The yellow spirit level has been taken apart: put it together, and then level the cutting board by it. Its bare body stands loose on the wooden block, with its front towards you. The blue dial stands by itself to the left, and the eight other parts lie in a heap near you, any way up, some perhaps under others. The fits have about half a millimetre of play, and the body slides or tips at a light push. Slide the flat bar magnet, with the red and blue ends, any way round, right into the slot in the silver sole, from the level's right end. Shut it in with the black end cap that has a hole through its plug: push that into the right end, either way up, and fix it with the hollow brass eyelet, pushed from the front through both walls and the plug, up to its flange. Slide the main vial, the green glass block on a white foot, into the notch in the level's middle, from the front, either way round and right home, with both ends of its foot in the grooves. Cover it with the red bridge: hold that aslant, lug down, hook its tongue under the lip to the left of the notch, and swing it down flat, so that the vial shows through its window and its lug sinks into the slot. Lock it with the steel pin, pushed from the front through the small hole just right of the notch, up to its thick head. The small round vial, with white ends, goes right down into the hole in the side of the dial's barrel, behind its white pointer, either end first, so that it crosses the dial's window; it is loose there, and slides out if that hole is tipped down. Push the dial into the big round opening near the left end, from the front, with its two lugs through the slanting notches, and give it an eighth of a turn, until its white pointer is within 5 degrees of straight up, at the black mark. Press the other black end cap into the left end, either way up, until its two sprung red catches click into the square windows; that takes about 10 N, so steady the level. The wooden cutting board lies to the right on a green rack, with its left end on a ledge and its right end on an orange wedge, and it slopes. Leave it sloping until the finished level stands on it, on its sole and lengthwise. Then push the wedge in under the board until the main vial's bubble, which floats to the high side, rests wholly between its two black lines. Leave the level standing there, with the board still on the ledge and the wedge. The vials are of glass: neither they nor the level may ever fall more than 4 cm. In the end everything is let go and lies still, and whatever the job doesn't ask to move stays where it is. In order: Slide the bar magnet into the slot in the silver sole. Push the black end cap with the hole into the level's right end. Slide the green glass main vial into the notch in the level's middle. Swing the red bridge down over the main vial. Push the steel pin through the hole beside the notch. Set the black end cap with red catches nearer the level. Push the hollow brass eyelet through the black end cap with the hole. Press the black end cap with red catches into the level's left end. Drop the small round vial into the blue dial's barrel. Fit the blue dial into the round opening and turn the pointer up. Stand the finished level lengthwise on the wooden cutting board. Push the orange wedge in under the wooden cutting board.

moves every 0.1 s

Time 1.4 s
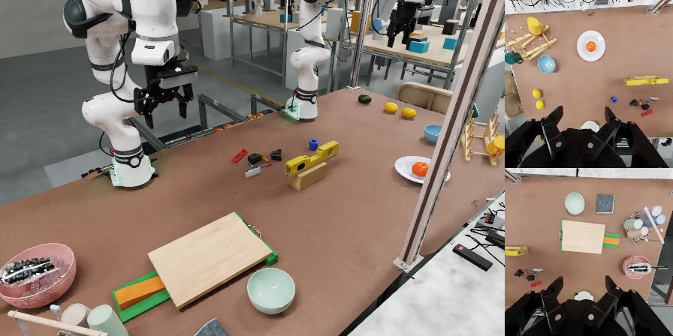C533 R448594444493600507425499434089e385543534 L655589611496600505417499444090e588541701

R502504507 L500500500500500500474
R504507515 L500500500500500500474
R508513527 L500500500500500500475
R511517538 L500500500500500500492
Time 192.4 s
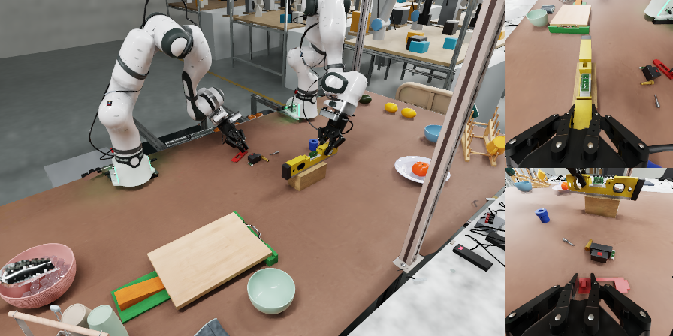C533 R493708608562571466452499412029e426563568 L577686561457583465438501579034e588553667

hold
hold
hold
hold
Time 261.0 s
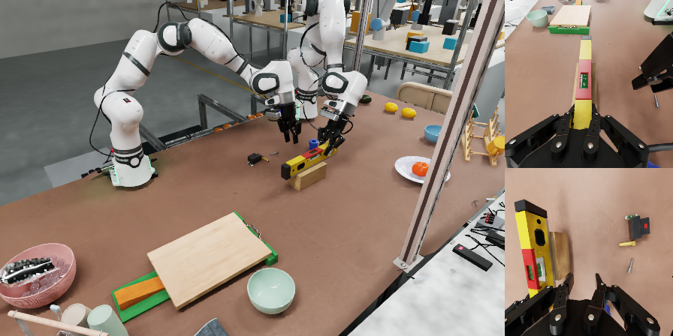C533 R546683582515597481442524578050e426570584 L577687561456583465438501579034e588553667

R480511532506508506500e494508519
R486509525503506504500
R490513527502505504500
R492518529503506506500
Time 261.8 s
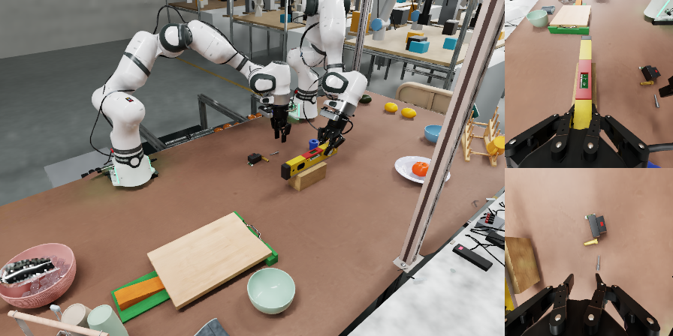C533 R535690600501600494449506586050e425574590 L577687561456583465438501579034e588553667

R509516520500504504500
R509515518500504503500
R510513515500504502500e509527516
R509511511500504502500e507525516
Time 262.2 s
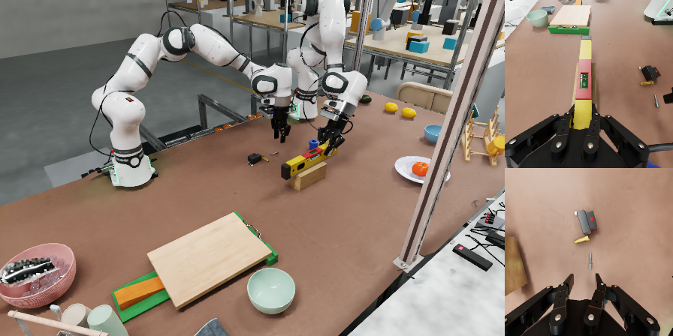C533 R534694606498600498452501588050e426578593 L577687561456583465438501579034e588553667

R509509509499503502500
R509509508
R509509508498501501500
R509509508498501501500
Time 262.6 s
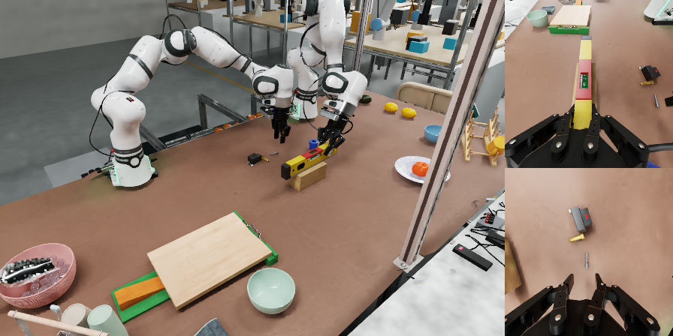C533 R534695608496600499453499588050e427581595 L577687561456583465438501579034e588553667

R508508507498501502500e505524514
R509507505e504522513
R509506502
R509506501497500500500
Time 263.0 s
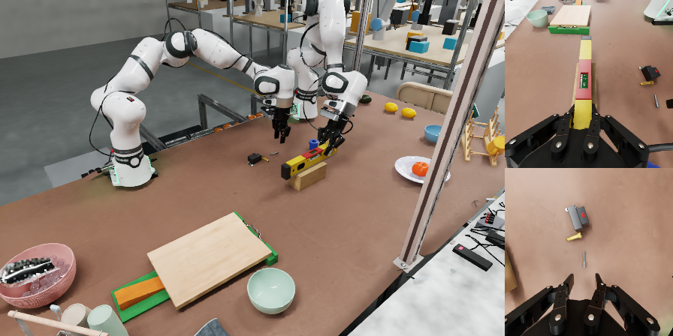C533 R535696610494600500454498589050e427583597 L577686561456583465438501579034e588553667

R508505500
R507504499
R507503499
R507503500
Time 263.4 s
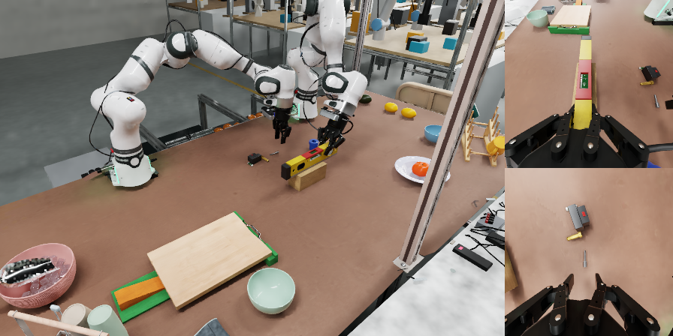C533 R535696610494600499454498589050e428585598 L577686561456583465438501579034e588553667

R505504500
R503503500
hold
hold
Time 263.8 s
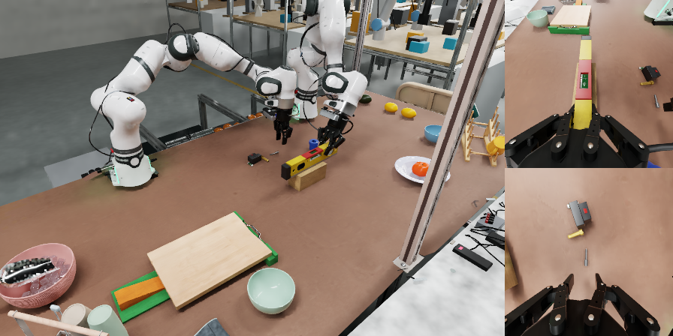C533 R537698610495600497454500589050e428587598 L577686561456583465438501579034e588553667

R499498500
R499497500
R498498500
R498498501
R498498501
R498498501
R498498501
R498498501
R496502500500501500478
R495506499500501500478
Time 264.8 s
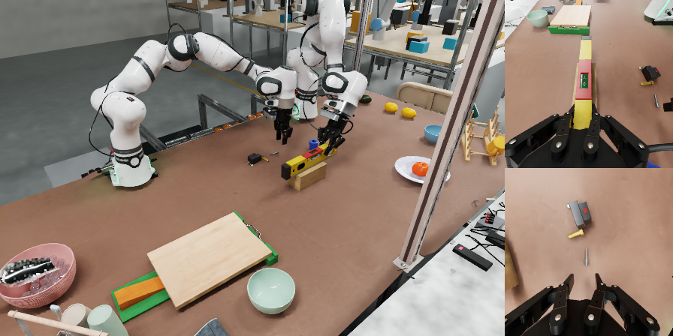C533 R537698610495600497454500589041e428587599 L577686561456583465438501579034e588553667

R492514497500502500479
R490522496501503500495
R492521496e494507510
R494523496e495510512
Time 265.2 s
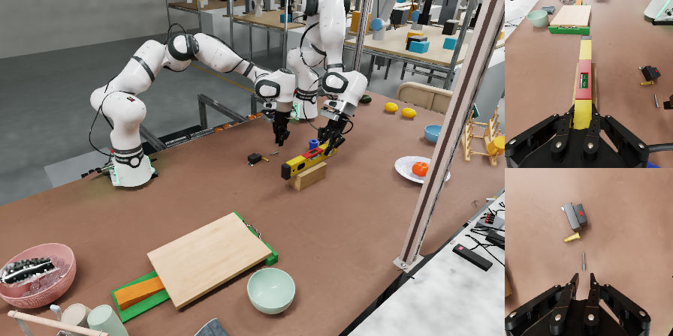C533 R534701610492600499458497591028e428588599 L577686561456583465438501579034e588553667

R498523495
R500523493498499497500
R502522492498498497500
R503520492498498497500
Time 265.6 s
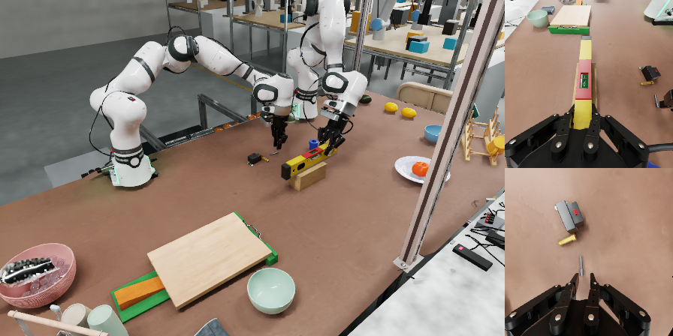C533 R532706610492600500460497592028e427590601 L577686561456583465438501579034e588553667

R504518493498497497500e498515511
R504515494498497497500e497515511
R505515494498497497500
R504516493497496498500
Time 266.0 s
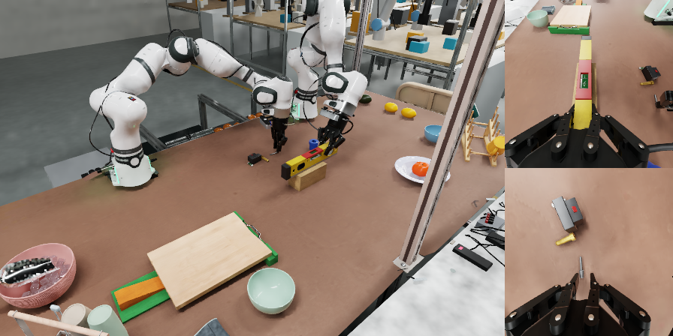C533 R532709610493600500460497592028e427592603 L577686561456583465438501579034e588553667

R504514493498496498500
R505512493498496498500
R506509494498497498500e499512507
R506508494499497497500e498511507
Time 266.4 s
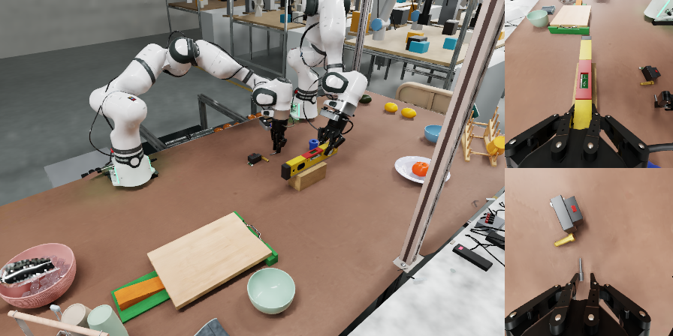C533 R532710610493600500460497592028e427593604 L577686561456583465438501579034e588553667

R506507494498497498500
R504507494498496498500
R503507495498497499500
R503505497
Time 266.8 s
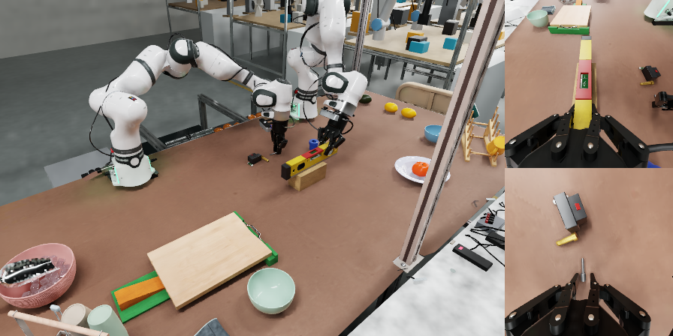C533 R532712608494600498458499591028e426595605 L577686561456583465438501579034e588553667

R504502499
R504500500
R503499501
hold
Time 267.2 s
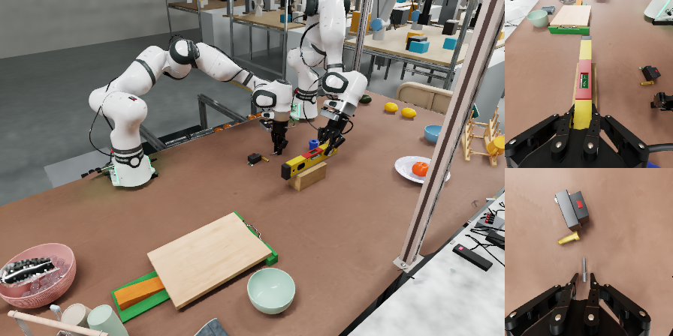C533 R533712608495600498457500590028e426596605 L577686561456583465438501579034e588553667

hold
hold
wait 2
R500500500500500500472
R500500500500500500472
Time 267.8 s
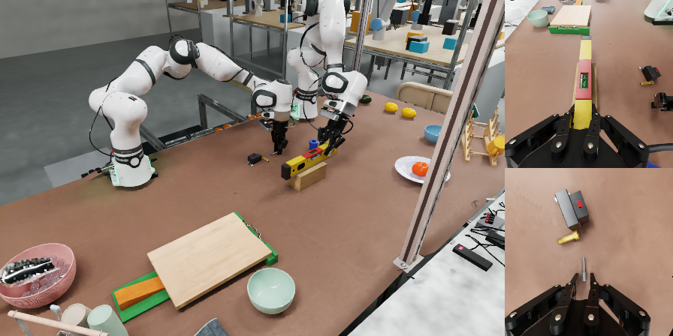C533 R533712608495600498457500590019e426596605 L577686561456583465438501579034e588553667

R500500500500500500472
R500500500500500500489
R500500500500500500489
R500500500500500500489
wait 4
R500499500
R500497500
R500489500
R500481500
R499471500
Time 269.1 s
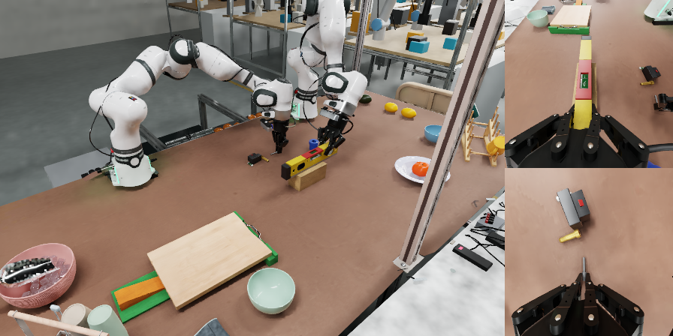C533 R535710608496600497457501590010e426596605 L577686561456583465438501579034e588553667

R496464500
R492464501e488483502
R489467501e487484503
R488477501
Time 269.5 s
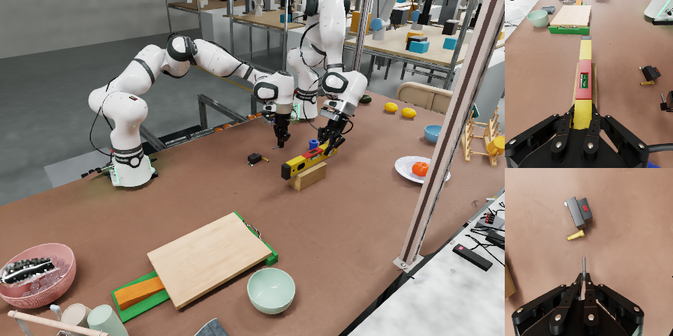C533 R536703607497600497457501590010e425593606 L577686561456583465438501579034e588553667

R488487502
R488493502
R488495501
R490495501
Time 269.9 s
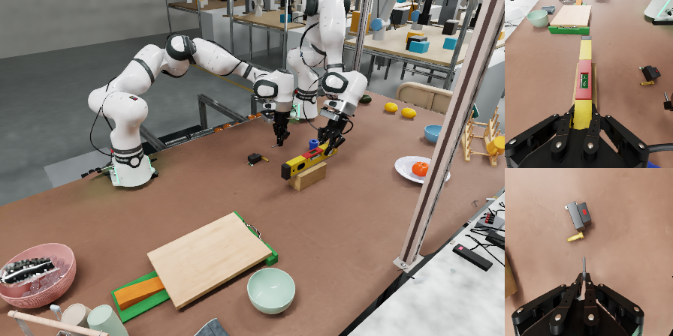C533 R535701608496600496457501590010e424593606 L577686561456583465438501579034e588553667

R492495501
R494496501
R496497501
R498499500
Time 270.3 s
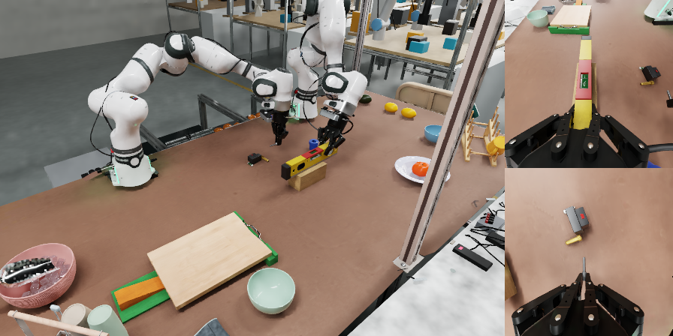C533 R533700608495600498457500590010e423591606 L577686561456583465438501579034e588553667

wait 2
R502501500
R502501500
R502501500
R502501500
R502501500
R502501500
R502501500
R503500498500497499490
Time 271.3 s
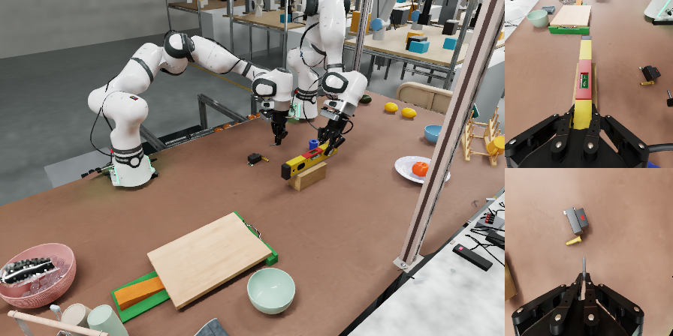C533 R533699608494600498457499590010e423591606 L577686561456583465438501579034e588553667

R503499495500495499490
R505497489499489500490
R506494483499484500490
R507492476498479500490
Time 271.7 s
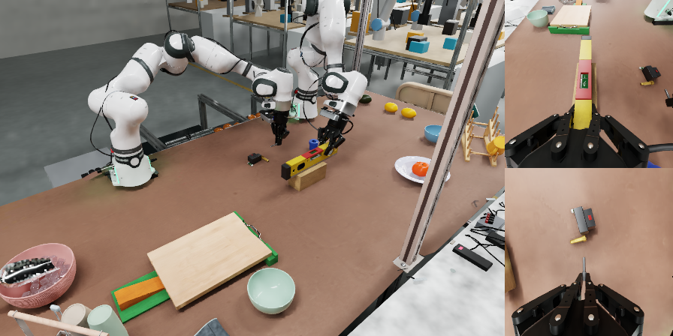C533 R533699606495600498446499584010e423590606 L577686561456583465438501579034e588553667

R507490472498476500490
R506488471497475500490
R504487472497474500490
R503486473497474500490
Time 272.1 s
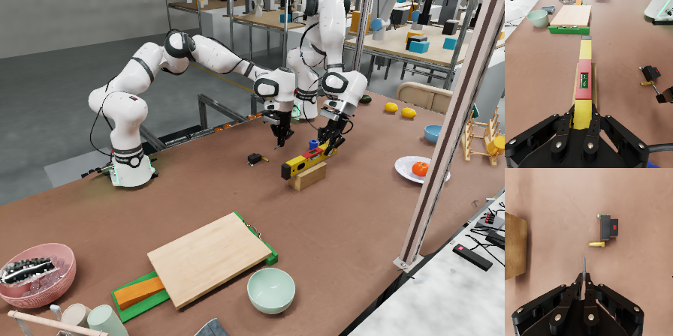C533 R536697599496600495426501568010e425589604 L577686561456583465438501579034e588553667

R503486473498474500490
R503487473498474500490
R503487473498473500490
R503487473498473501490
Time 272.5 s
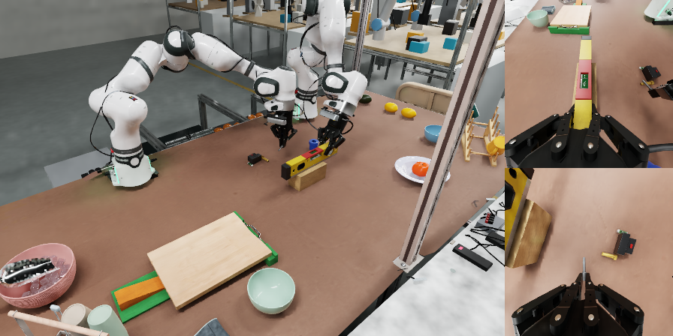C533 R537694591498600492411502545010e425586601 L577686561456583465438501579034e588553667

R502487475498473501490
R503488476498474501490
R503488476498474500490
R503488477499474500490
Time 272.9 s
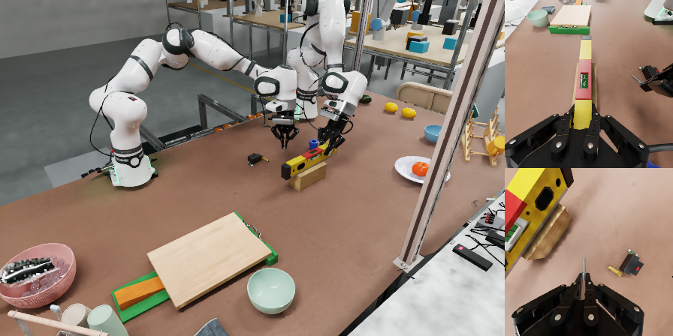C533 R539691584500599490402502519010e426583598 L577687561456583465438501579034e588553667

R503488477499473500490
R503488477499473501490
R503487477499473501490
R503487477499473500490e502478476
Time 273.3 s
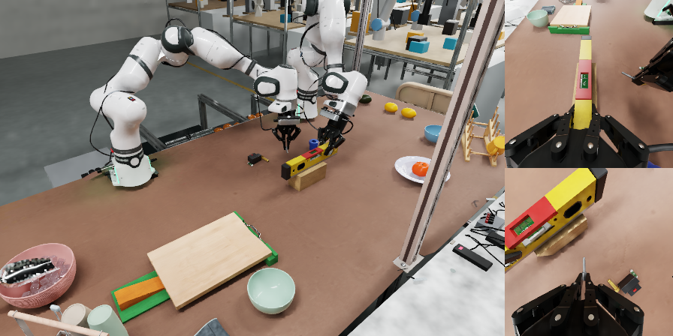C533 R540688576502599488400501491010e426580595 L577687561456583465438501579034e588553667

R504487477499473500490
R503487478499473500490
R503486478499473500490
R504486478499473500490
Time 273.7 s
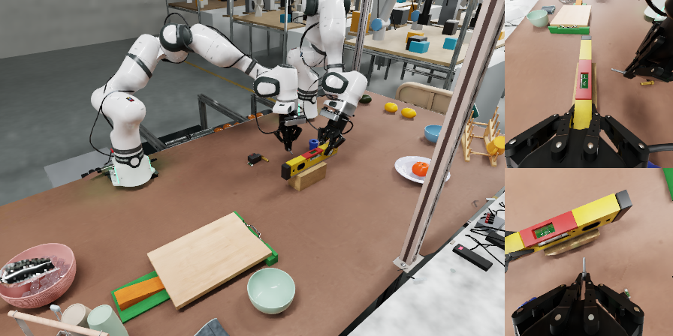C533 R541686570505599488405500467010e427576591 L577687561456583465438501579034e588553667

R504486478499473500490
R505489479499477500490
R505491481499481500490
R505493485499486500490
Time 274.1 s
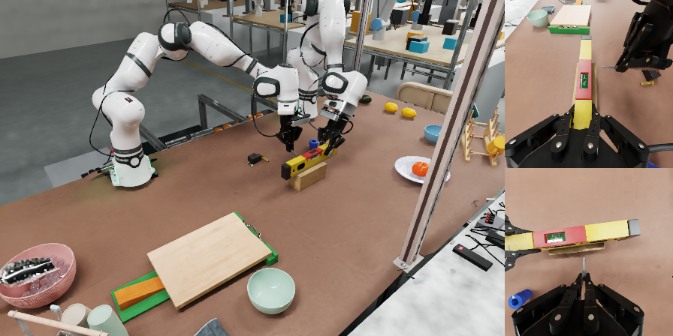C533 R543683563507599489416500445010e427573586 L577687561456583465438501579034e588553667

R505495488499490499490
R506497491499493499490
R506498492499495499490
R507499491499497499490
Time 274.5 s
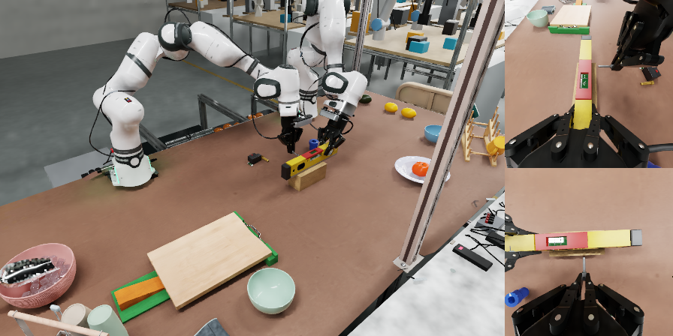C533 R544683560508599489421500439010e428573584 L577687561456583465438501579034e588553667

R506498493
R507498493
R508498493
R508498494
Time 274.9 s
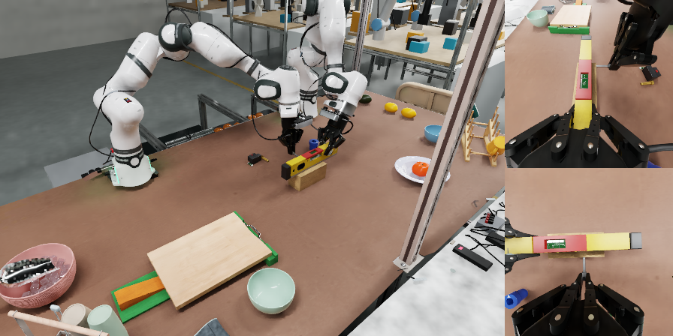C533 R544684559508599490421500438010e429573584 L577687561456583465438501579034e588553667

R508498495
R508497497
R508497498
R508496498
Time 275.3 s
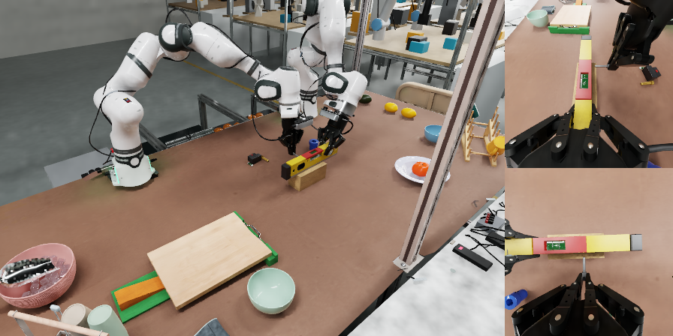C533 R545684558508599489422500438010e429573583 L577687561456583465438501579034e588553667

R506497498
R504498498
R501499499
hold
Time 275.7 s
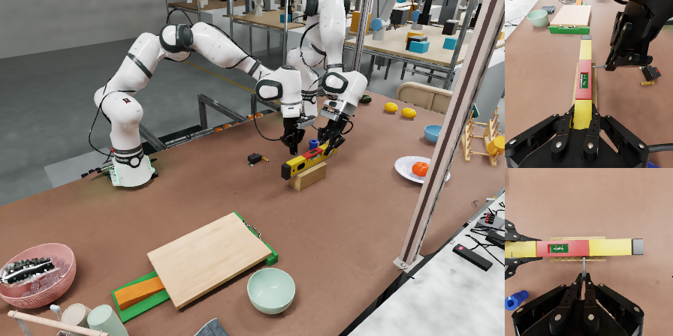C533 R546683557509599489422500437010e430574582 L577687561456583465438501579034e588553667

hold
R499499501
hold
hold
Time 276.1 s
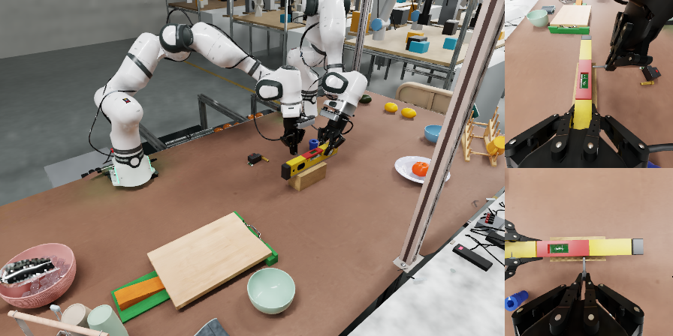C533 R546683557509599489422500437010e430574582 L577687561456583465438501579034e588553667

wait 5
R499501500500500501490
hold
R500502500501500502490
R501502499
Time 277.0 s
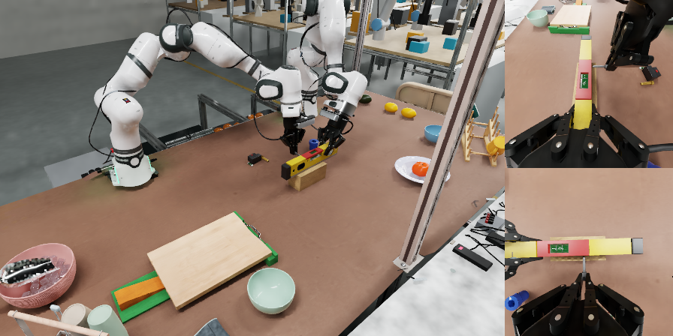C533 R546683558509599489422500438010e430573582 L577687561456583465438501579034e588553667

R502502499
R503501498
R504501498
R504502497
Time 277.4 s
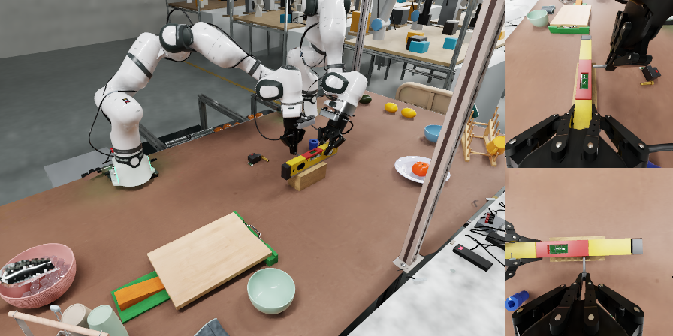C533 R546683557508599489422500438010e430573582 L577687561456583465438501579034e588553667

R505502497
R506503496
R506503496
R506503496
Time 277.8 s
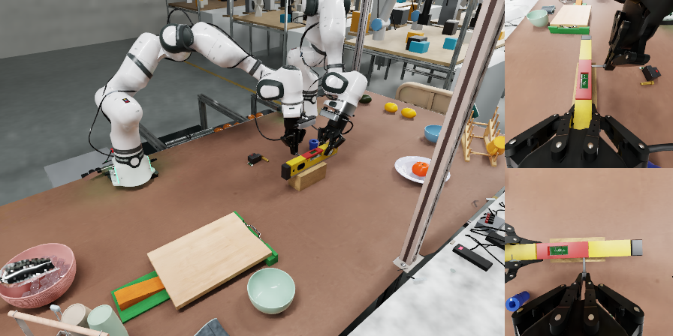C533 R547683557508599490421500438010e431573581 L577687561456583465438501579034e588553667

R505504497
R505504497
R505504497
R505504497
R505504497
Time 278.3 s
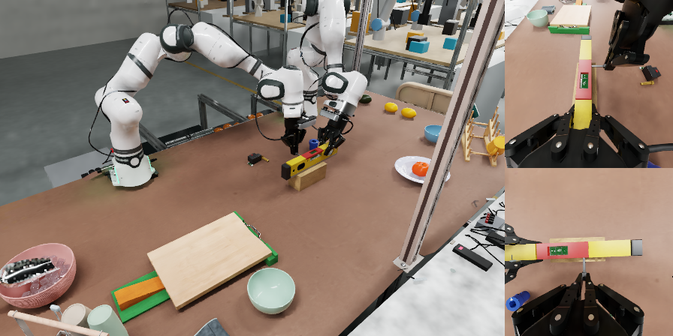C533 R547683557507599490421500438010e431574581 L577687561456583465438501579034e588553667

R505504497
R505504497
R504503497
R502502498
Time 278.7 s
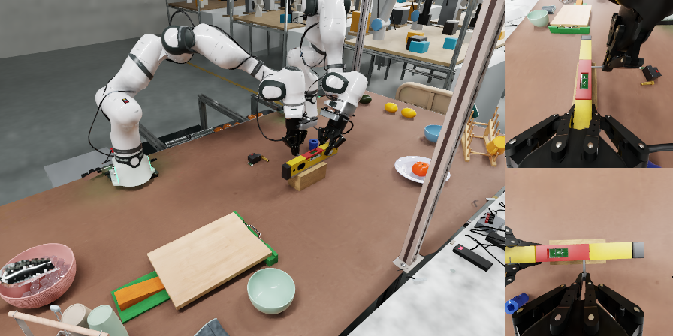C533 R548684556507599489422499438010e432575581 L577687560456583464438501579034e588553667

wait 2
R499500502
R499500502
R499500502
R499500502
R499500502
R499500502
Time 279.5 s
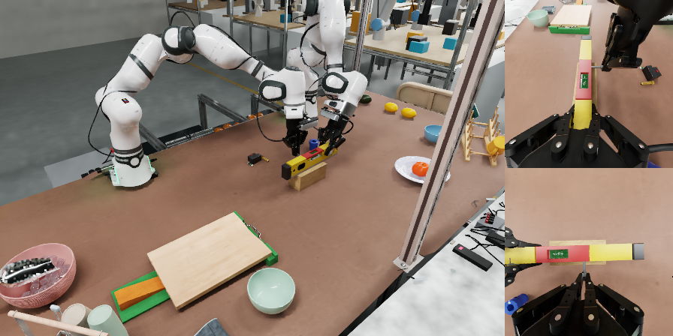C533 R548684555507599489422499438010e433575580 L577687561456583464438501579034e588553667

R499500502
R499500501
R500500500
R501500498501500501490
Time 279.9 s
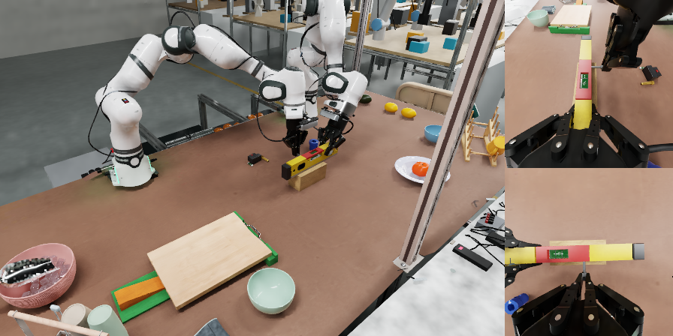C533 R548684555507599490422499438010e433575581 L577687561456583464438501579034e588553667

R503500496
R505500494
R507500492
R509500490
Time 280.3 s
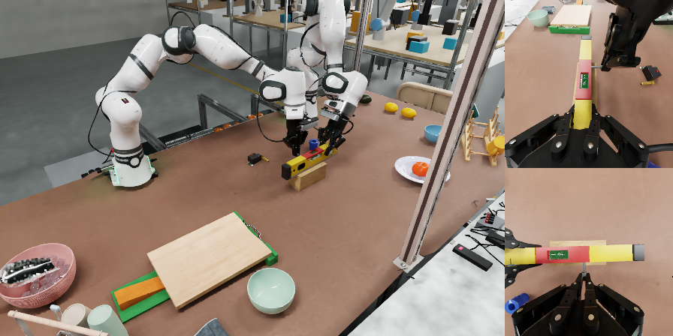C533 R549684555507599490422500437010e433576580 L577687561456583464438501579034e588553667

R510500488
R510500488501501502490
R509499488
R509499489
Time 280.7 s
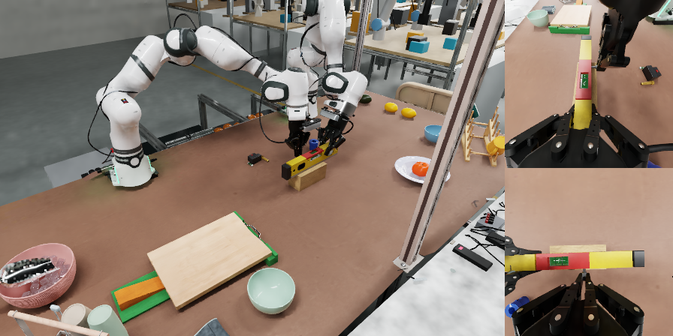C533 R551684552507599491422499438010e435577579 L577687561456583464438501579034e588553667

R509499489
R507499492
R506499492
R507499491502500502490
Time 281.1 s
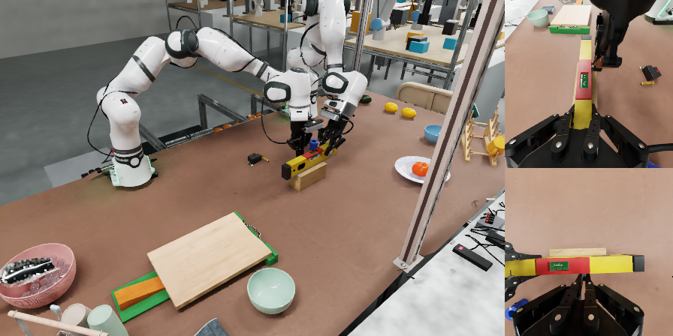C533 R552684551506599491422499437010e436579578 L577687561456583464438501579034e588553667

R507499491
R508499490
R508499490
R508499490
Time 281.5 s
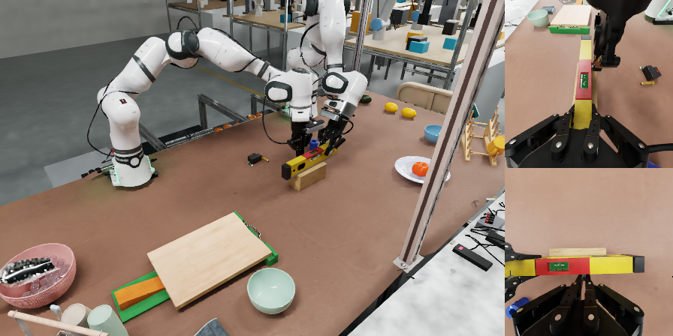C533 R552684551505600492422499437010e437579577 L577687561456583464438501579034e588553667

R508499490
R508499490
R507499491
R507499491
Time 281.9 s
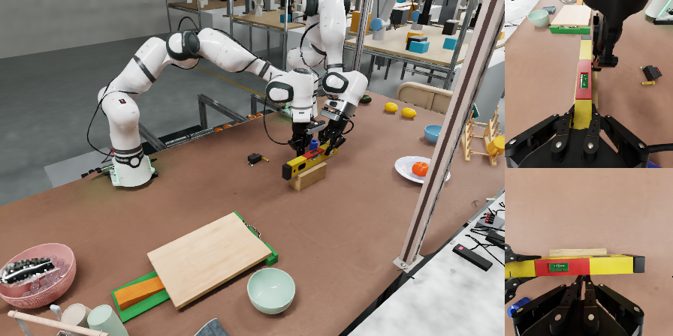C533 R553684550504600494422499437010e438579576 L578686560457583464438501578034e588553667

R506499492 L498501501
R505499493 L497501502
R505499493 L497501502
R505499493 L497501502
R505499493 L497501502
R505499493 L497501502
R505499493 L497501502
R505499493 L497501502
R505499493 L497501502
R505499493 L497501502
R505499493 L497501502
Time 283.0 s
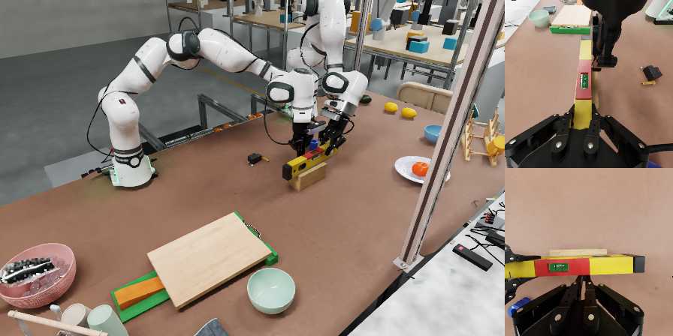C533 R553684550504600494422499437010e438580576 L578686560457583464438502578034e588553667

R503500494498501499540 L497501502
R502500495498501499540 L497501502
R500501497499500499540 L497501502
R498501501499500499539
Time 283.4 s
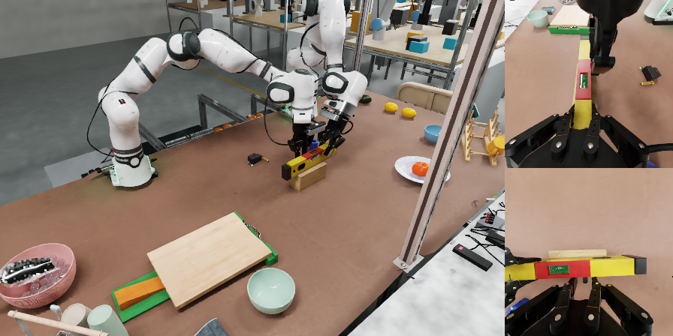C533 R553684550504600494422499437040e438580575 L577686560456583465438501579034e588553667

R498500502500500499526
R498499502500500499513 L502501501
R498496502 L502500501
R498494502 L502500501
R498488502 L502500501
R497482503 L502500501
R496470504 L502500501
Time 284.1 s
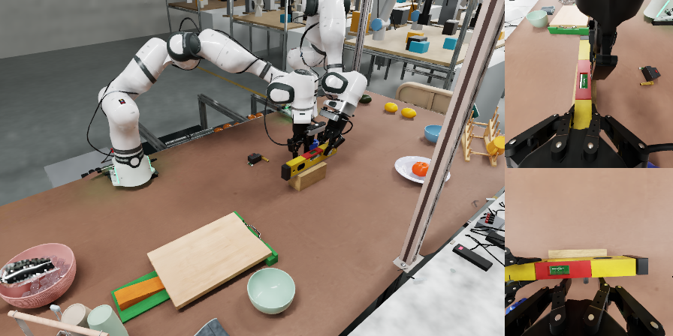C533 R553684550503600494422499437060e438580576 L577686560456583465439501579034e588553667

R495459505500499500500 L502500501
R490451507499494501500 L502500501
R484448509498489502500 L502500501
R476454514496483503500 L502500500
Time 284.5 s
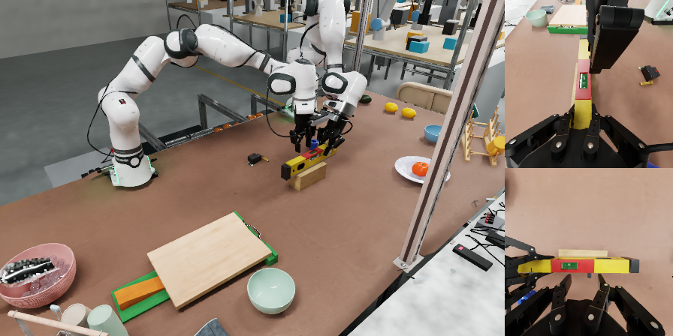C533 R555673551505600494427500432060e436577575 L576687561456583465439501579034e588553667

R469461520496478505500 L502499499
R464468524496476506500 L503499499
R461472524496474507500 L502499499
R459475523496474508500 L502499499
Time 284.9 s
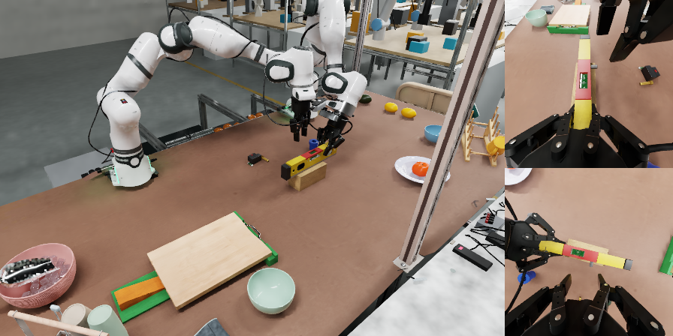C533 R552665556504600491443495418060e432572575 L576687561456583465439501579034e588553667

R459476522496474508500 L502499499
R458480522496474509500 L502499499
R458485522495474509500 L502499499
R458491523495475510500 L502499499
